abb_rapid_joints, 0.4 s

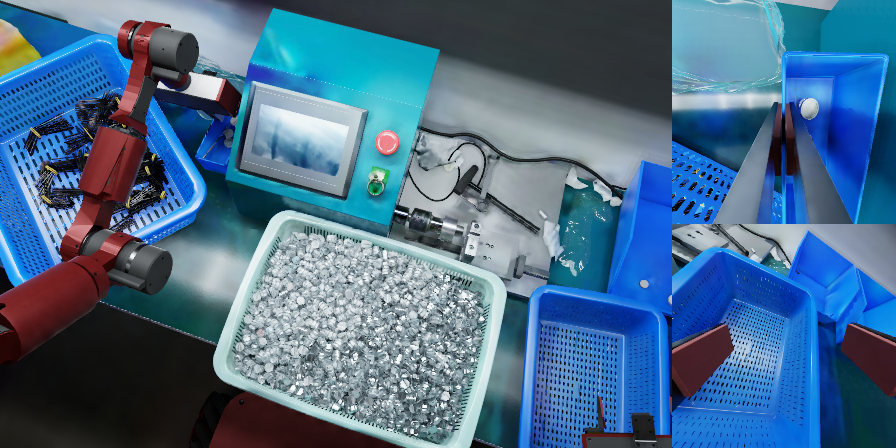R joints 93 -61 -80 -133 26 83 -15, 394 -424 168, 79 -1 -61, 28 -88 37, 92. L joints -137 -96 87 -62 -3 94 -2, 692 399 105, 24 -17 -96, -1 -98 17, 2. Camera 173 -26 1096, 35 12 -93, 33 -94 0
T_ROB_R: MoveAbsJ [92.7,-61.4,-80.0,-133.0,25.8,83.2,-15.1], vmax, fine, tool0;
T_ROB_R: g_MoveTo 91.9;
T_ROB_L: MoveAbsJ [-136.8,-95.9,86.9,-61.8,-3.4,94.2,-2.5], vmax, fine, tool0;
T_ROB_L: g_MoveTo 2.4;

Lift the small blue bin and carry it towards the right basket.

T_ROB_L: MoveAbsJ [-143.7,-94.7,86.1,-52.1,-6.0,95.8,-4.5], vmax, fine, tool0;
T_ROB_L: g_MoveTo 0.0;
